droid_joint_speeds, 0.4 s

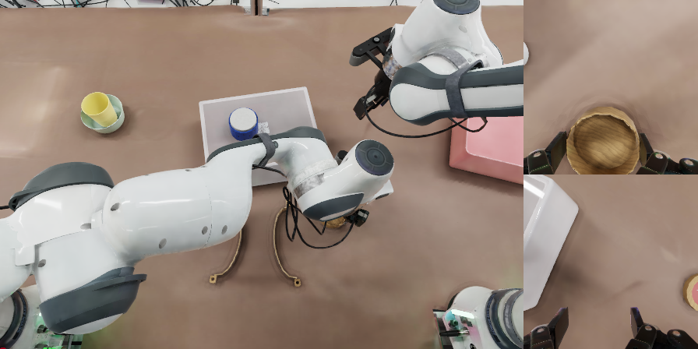R joints -2 6 27 -134 -5 147 -5, 485 -285 155, 9 7 -99, 58 -81 0, 66. L joints -74 62 4 -61 -5 123 -39, 251 -198 13, 2 1 -100, -51 -86 -2, 73. Camera 19 -15 867, 37 1 -93, 0 -100 0

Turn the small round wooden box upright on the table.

[0.00, 0.00, 0.00, -0.01, 0.00, 0.01, 0.00, 0.22, 0.00, 0.00, 0.00, 0.00, 0.00, 0.00, 0.00, 0.00]
